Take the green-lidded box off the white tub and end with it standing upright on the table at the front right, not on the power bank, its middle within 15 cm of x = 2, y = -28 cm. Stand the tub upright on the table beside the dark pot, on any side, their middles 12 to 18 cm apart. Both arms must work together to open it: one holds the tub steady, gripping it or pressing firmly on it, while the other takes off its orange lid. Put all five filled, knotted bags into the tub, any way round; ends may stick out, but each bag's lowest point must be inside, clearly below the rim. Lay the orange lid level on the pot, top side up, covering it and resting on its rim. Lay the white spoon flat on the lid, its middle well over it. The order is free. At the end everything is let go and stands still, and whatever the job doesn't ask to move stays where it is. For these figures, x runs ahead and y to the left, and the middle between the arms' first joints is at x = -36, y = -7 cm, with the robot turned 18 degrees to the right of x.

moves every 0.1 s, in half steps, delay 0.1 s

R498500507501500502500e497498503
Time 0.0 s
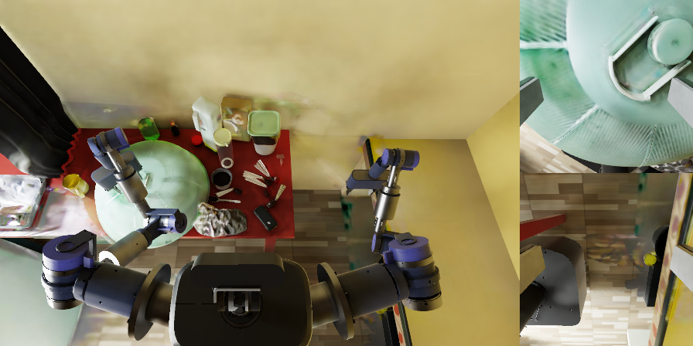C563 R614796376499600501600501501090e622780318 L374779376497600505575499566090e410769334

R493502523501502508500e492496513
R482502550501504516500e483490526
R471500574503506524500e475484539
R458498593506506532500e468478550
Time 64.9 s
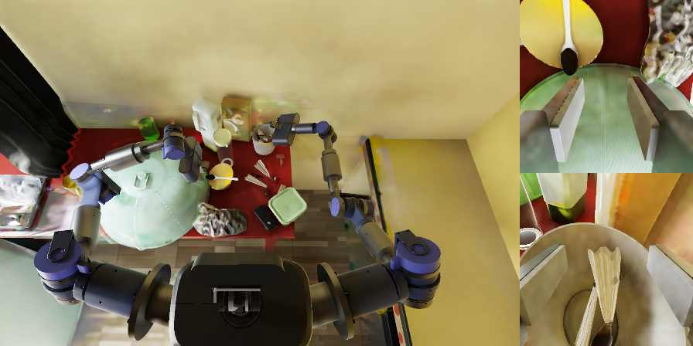C563 R513791455421553532530488595057e583761344 L446781388514599499496499400030e357728361

R534438449494508487500
R489444432486516477500
R461442422486516475500
R459440423485516473500
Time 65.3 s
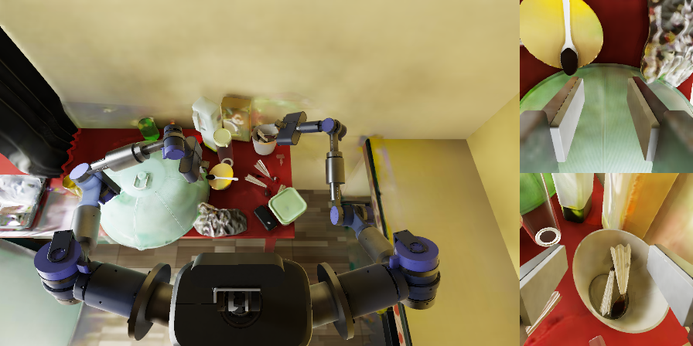C563 R514779444432565534538492592057e581764340 L446781388514599499496499400030e357728361

R475466453493508483500
R490488488
hold
hold
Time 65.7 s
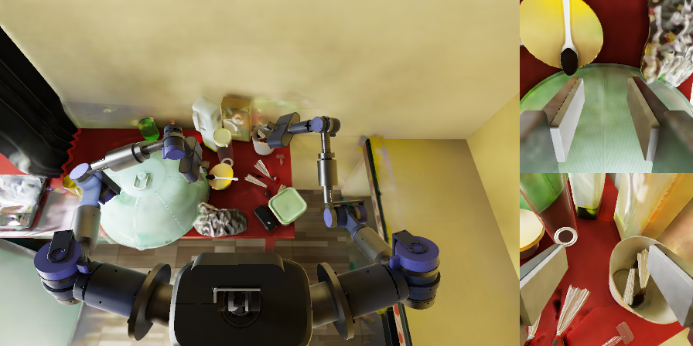C563 R509775438438570534541492591057e576764339 L446781388514599499496499400030e357728361

hold
R491512497495502497500e496498501
R469540487484504490500e488490508
R445576473475508481500e477480514
R437604461468514470500e468472518
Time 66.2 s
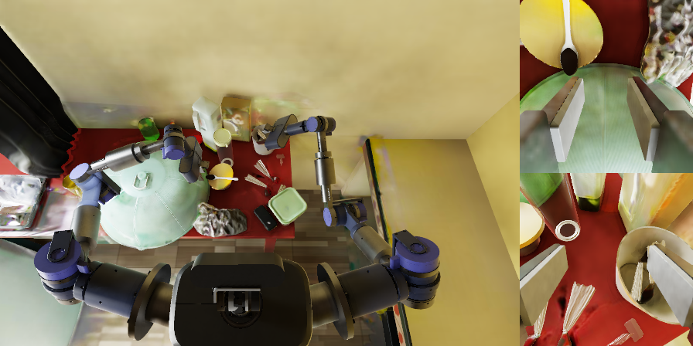C563 R503788434448581526546501589057e573761341 L446781388514599499496499400030e357728361

R451622457466520460500e461464523
R477622461473526454500e461460523
R507610470482528451500e462462520
R533588483490528455500e468464518
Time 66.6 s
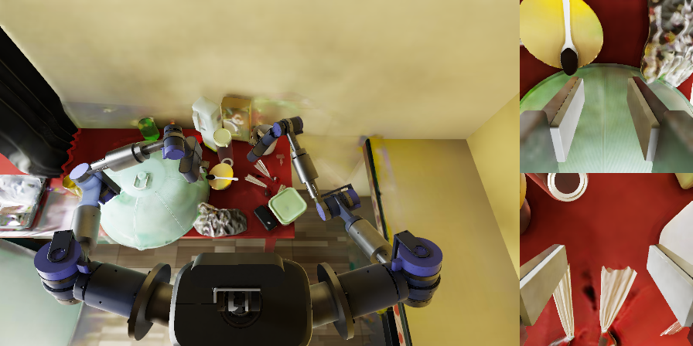C563 R500810427477596517561500579057e568755344 L446781388514599499496499400030e357728361

R541560496497524463500e475470514
R530532503501514477500e484480509
R511510503501504491500e493492504
hold
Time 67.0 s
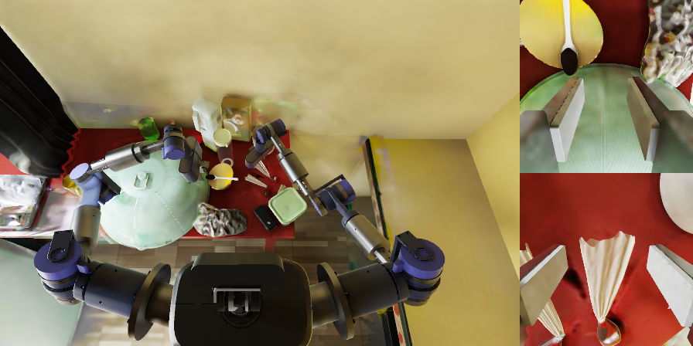C563 R506819427497598518569489571057e564751346 L446781388514599499496499400030e357728361

hold
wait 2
R502518499e499502498
R504552499500502500500e500508494
R504558499e499508492
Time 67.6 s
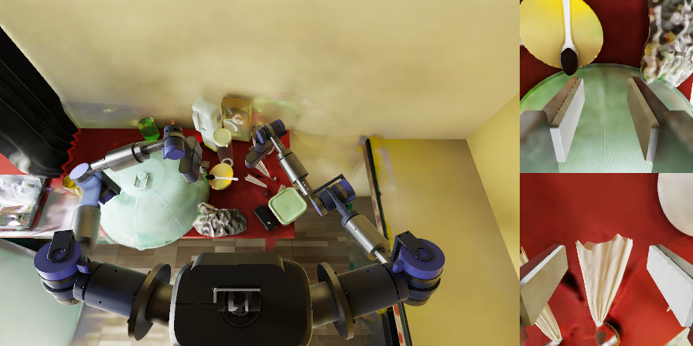C563 R506823427497598518570489571057e564751346 L446781388514599499496499400030e357728361

R503532497e499504496
R500506500
hold
hold
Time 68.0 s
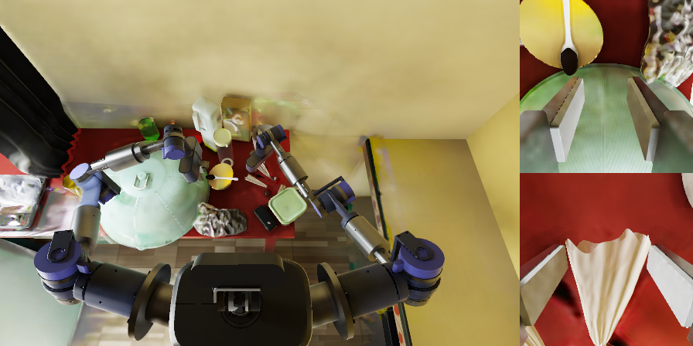C563 R507827427497598518570489571057e564752345 L446781388514599499496499400030e357728361

hold
R500500500500500500460
R500500500500500500460
R500500500500500500461
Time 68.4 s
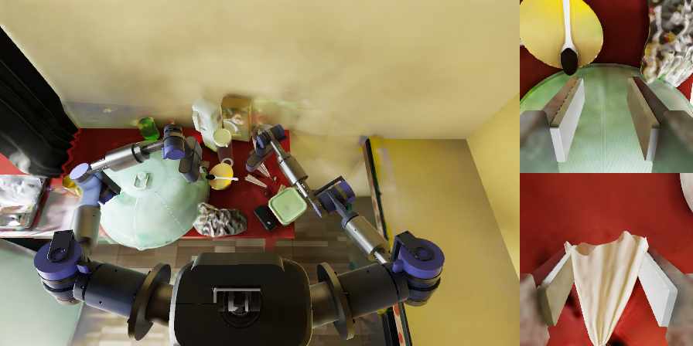C563 R507827427497598518570489571039e564752345 L446781388514599499496499400030e357728361

R500500500500500500462
R500500500500500500462
R500500500500500500462
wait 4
R500454500504500507490
R498408501511498513490
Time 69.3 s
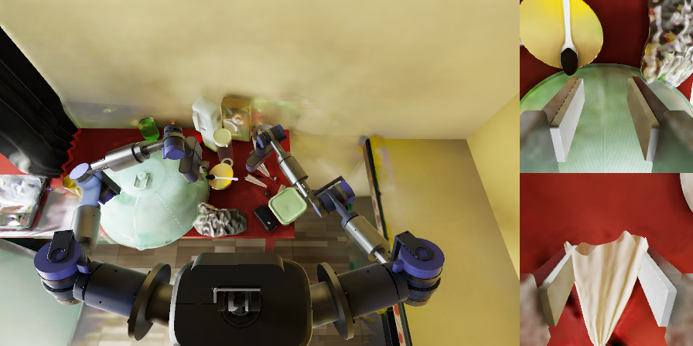C563 R505820426493598521570490571039e567755343 L446781388514599499496499400030e357728361

R500394500517498520490
R502396499520498525490
R503400503522498529490
R502402506522496529490
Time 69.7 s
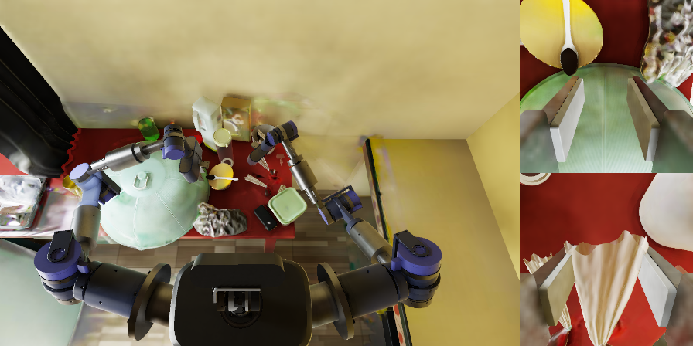C563 R504800427477592533570492571039e573762340 L446781388514599499496499400030e357728361

R504412513523496526490
R505422522523498526490
R506434534522498529490
R506444540522496529490
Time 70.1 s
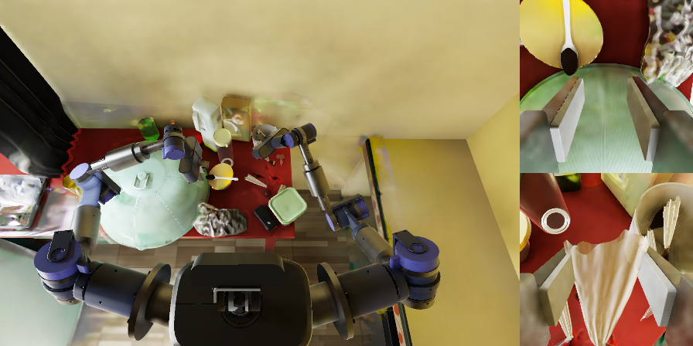C563 R505782431458578546569495572039e581768336 L446781388514599499496499400030e357728361

R507454548521498527490
R507460555521498527490
R507462556524498528490
R510464558522498529490
